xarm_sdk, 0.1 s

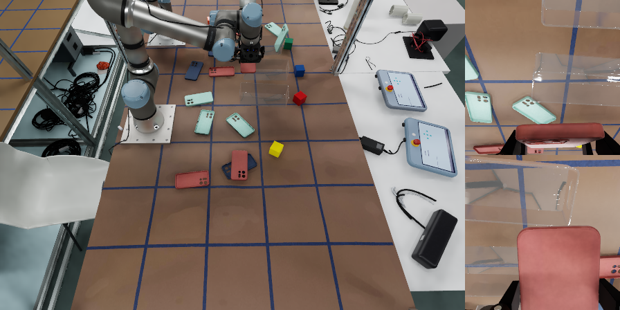R 501 -157 211, -1 34 -94, -100 -1 0, 76. L 500 -102 235, 1 -57 -82, 100 1 0, 73. Camera 431 -1136 1006, -1 50 -87, 100 -1 -1
right.set_servo_cartesian([500.9, -156.9, 211.3, 179.9, 20.2, -89.4])
right.set_gripper_position(729)
left.set_servo_cartesian([500.1, -101.5, 235.2, 179.7, 34.9, 90.4])
left.set_gripper_position(699)

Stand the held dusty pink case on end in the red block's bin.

right.set_servo_cartesian([492.4, -169.2, 239.3, 179.9, 19.7, -86.4])
right.set_gripper_position(850)
left.set_servo_cartesian([510.8, -79.9, 228.9, 179.7, 32.9, 86.6])
left.set_gripper_position(484)
